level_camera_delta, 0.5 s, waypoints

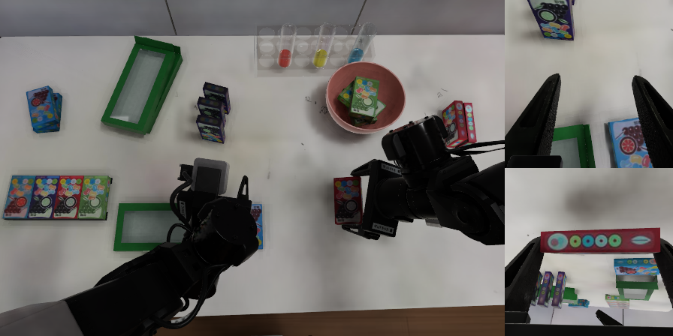R 172 552 120, -34 93 17, -22 10 -97, 87. L -47 524 147, 13 56 82, 99 -1 -15, 61. Camera 622, 0 95 31, 100 0 0

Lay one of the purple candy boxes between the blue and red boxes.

R463523467502498517495 L459507560530507496501
